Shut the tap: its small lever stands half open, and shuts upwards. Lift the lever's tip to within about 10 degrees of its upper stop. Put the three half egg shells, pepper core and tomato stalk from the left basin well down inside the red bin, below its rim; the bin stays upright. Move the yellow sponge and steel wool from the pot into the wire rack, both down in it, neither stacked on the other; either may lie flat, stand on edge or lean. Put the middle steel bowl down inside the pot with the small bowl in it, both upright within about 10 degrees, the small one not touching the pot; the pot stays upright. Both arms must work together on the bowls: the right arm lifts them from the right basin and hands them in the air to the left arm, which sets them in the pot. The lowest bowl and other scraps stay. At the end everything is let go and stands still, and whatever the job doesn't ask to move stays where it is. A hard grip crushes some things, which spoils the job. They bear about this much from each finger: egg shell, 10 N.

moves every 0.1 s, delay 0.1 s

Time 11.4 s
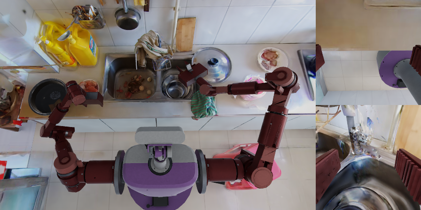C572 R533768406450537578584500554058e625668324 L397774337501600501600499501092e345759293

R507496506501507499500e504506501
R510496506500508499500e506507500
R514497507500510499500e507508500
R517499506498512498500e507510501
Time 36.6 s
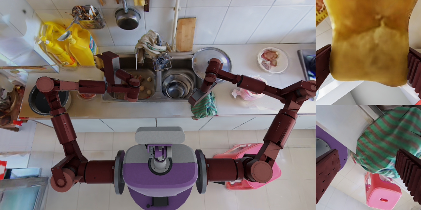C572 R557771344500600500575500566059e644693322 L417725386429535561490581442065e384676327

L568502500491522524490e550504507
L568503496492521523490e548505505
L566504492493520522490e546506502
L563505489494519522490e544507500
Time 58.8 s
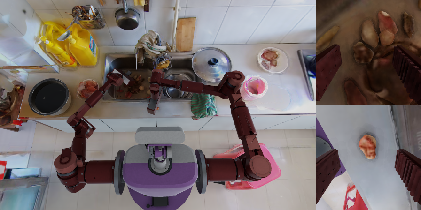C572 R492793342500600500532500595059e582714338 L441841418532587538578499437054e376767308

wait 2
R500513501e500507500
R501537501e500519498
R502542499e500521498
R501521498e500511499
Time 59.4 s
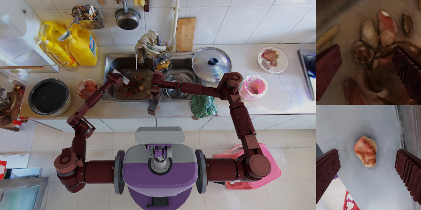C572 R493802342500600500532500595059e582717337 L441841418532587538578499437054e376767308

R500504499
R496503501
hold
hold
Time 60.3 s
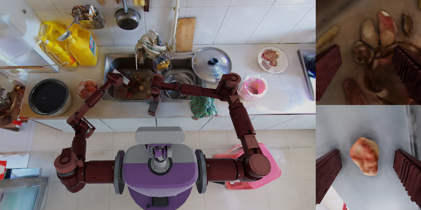C572 R493805342501600500532500595054e582720337 L441841418532587538578499437054e376767308

R500500500500500500493
R500500500500500500493
R500500500500500500493
R500500500500500500493
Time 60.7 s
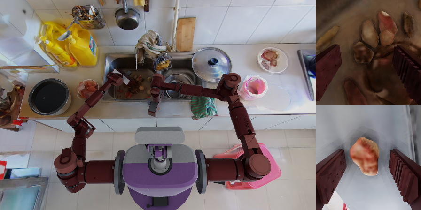C572 R493805342501600500532500595044e582720337 L441841418532587538578499437054e376767308

R500500500500500500493
R500500500500500500493
R500500500500500500493
R500500500500500500493
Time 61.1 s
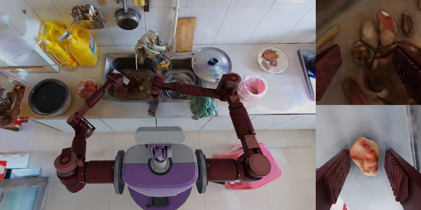C572 R493805342501600500532500595035e582720337 L441841418532587538578499437054e376767308

R500500500500500500493
R500500500500500500493
R500500500500500500493
R500500500500500500493
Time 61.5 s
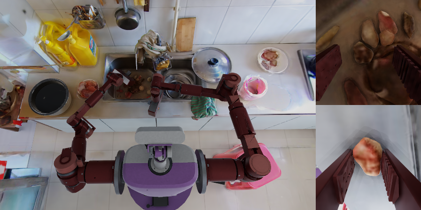C572 R493805342501600500532500595027e582720337 L441841418532587538578499437054e376767308

R500500500500500500495
R500500500500500500495
R500500500500500500507
hold
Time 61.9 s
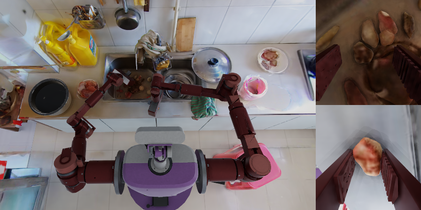C572 R493805342501600500532500595026e582720337 L441841418532587538578499437054e376767308

hold
hold
R502488501
R505477501
R518471503
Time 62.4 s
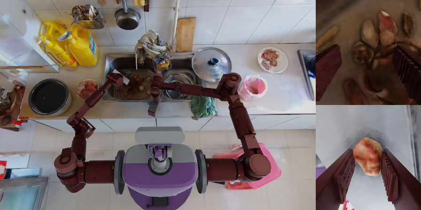C572 R493802341500600500532500595026e584718337 L441841418532587538578499437054e376767308

R531469505
R530475505
R525482504
R513491503
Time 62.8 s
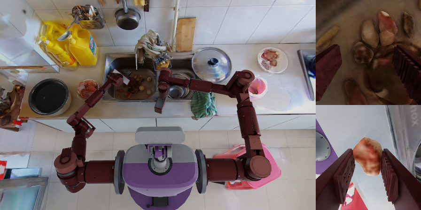C572 R504791343500600500532500595026e593712338 L441841418532587538578499437054e376767308

R503498502
hold
hold
R510500507501502499500e506495500
R540499525502507495500e523482498
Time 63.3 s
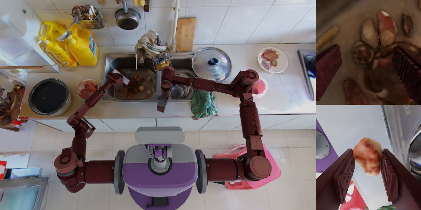C572 R507789344501600500533500594026e598709338 L441841418532587538578499437054e376767308

R578494546503515491500e545465494
R613484559503522490500e563451485
R640472559504529490500e577442471
R657460550504535492500e583439455
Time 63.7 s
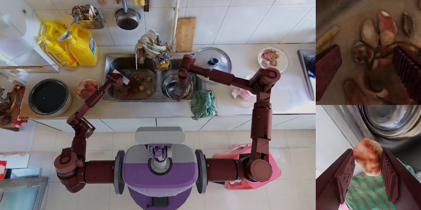C572 R544785364514599502555491583026e618694333 L441841418532587538578499437054e376767308

R662452531504537497500e584444439
R656452510504538502500e581455426
R639458490504538507500e572470420
R616468477504534510500e560483421
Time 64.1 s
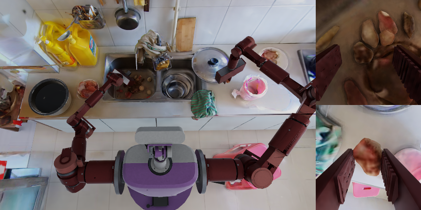C572 R611767375516599498590486541026e652673308 L441841418532587538578499437054e376767308

R589479473504528510500e546495430
R561488476503521509500e531502447
R534495484502512507500e518504468
R512499494501504503500e507502487
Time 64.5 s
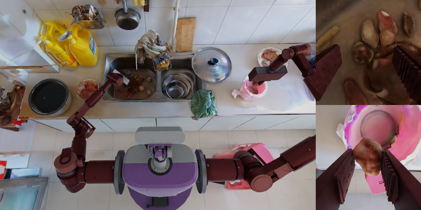C572 R645759366501600498600499504026e671670283 L441841418532587538578499437054e376767308

R502500499
hold
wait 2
R506507505e499502504
R517519513e499507510
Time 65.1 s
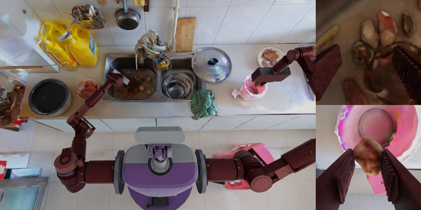C572 R647759365500600499600500502026e672671280 L441841418532587538578499437054e376767308

R519521513e499508511
R510511506e499504506
R502503501
hold
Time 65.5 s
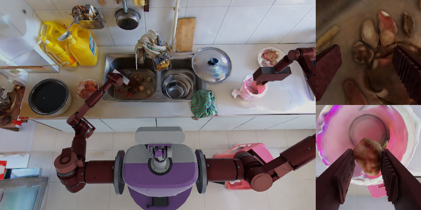C572 R653765369500600499600500502026e672673283 L441841418532587538578499437054e376767308

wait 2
R500517502e500505504
R500557503e501516513
R500585499e501525517
R501569494e501521514
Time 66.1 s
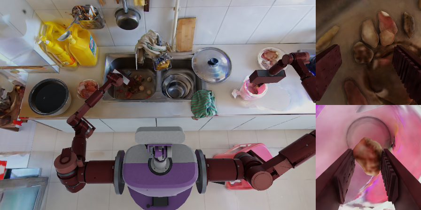C572 R652780371500600500600500502026e672676286 L441841418532587538578499437054e376767308

R500530495e500510506
R500506499
hold
hold
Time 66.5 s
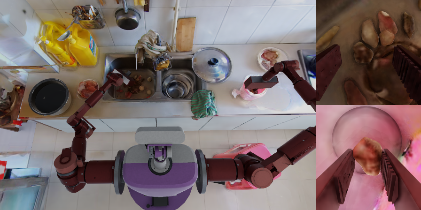C572 R653793370500600500600500502026e672681289 L441841418532587538578499437054e376767308

hold
hold
R500500499500500500514
R500500499500500500507
hold
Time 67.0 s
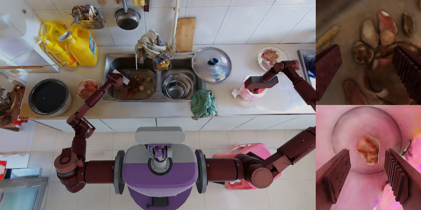C572 R652792370500600500600500502036e672681289 L441841418532587538578499437054e376767308

hold
hold
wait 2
R500489500
R500478500
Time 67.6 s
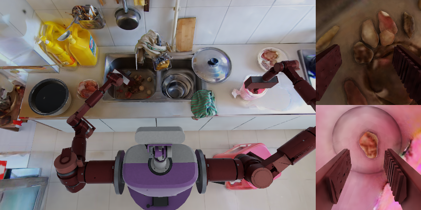C572 R653792370500600499600500502035e672680289 L441841418532587538578499437054e376767308

R500465500
R500456500
R497453500500500500514
R495453499500500500514
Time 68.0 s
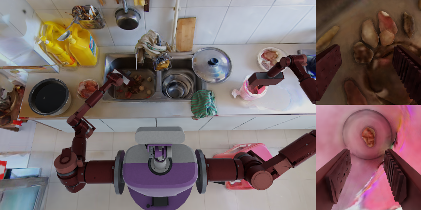C572 R653777369500600499600500502040e672676285 L441841418532587538578499437054e376767308

R496462499501500500514
R496471499501500500510
R498484499
R499496500
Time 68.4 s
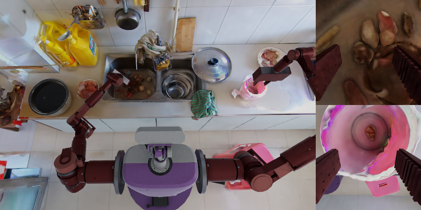C572 R651762369500600499600500502058e672672282 L441841418532587538578499437054e376767308

hold
hold
L501503500500502500500e501500501
L501509502500505500500e506499503
L500515504499507500500e511498506
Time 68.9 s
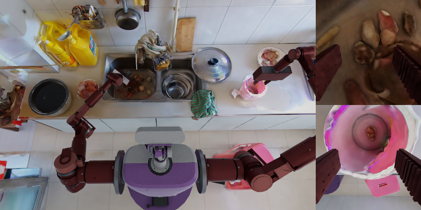C572 R651762369500600500600500502058e672671282 L441842418532587538577500436054e376767308

L501518505499508500500e515497508
L502517506500508500500e516497508
L501513505501507500500e513498506
L501507503501505499500e508499504
